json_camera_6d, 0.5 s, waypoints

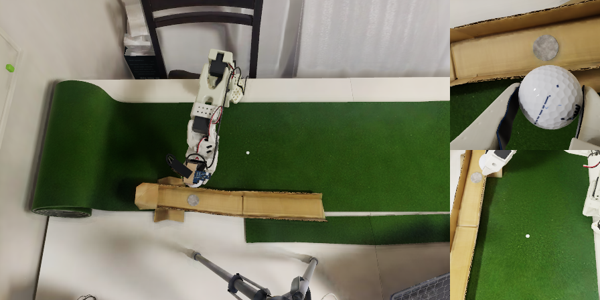R -66 67 758, -8 74 66, -98 -17 7, 42. Camera 834, -1 -33 -94
{"arm": {"position": [-0.066, 0.067, 0.758], "rotation": [-0.165, 0.646, -0.745, -0.983, -0.171, 0.069], "gripper": 0.042}}

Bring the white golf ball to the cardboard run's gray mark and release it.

{"arm": {"position": [-0.074, 0.110, 0.763], "rotation": [-0.165, 0.636, -0.754, -0.983, -0.170, 0.071], "gripper": 0.022}}
